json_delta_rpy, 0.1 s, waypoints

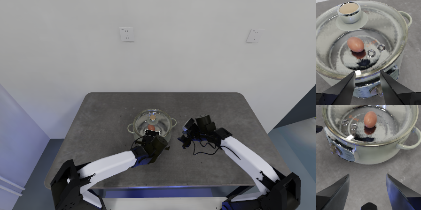R 321 -96 196, 43 53 -73, 77 -63 0, 45. L 311 50 178, 80 -10 -59, -19 -98 -9, 33. Camera -120 52 884, 70 -3 -72, -2 -100 2

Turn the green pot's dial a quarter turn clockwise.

{"right": {"position": {"x": 0.1, "y": 0.1, "z": 0.3}, "rotation": {"roll": 0.1, "pitch": 0.0, "yaw": -0.1}}, "left": {"position": {"x": -10.1, "y": 0.2, "z": 6.3}, "rotation": {"roll": -1.8, "pitch": -0.2, "yaw": 0.9}, "grip": 0.36}}
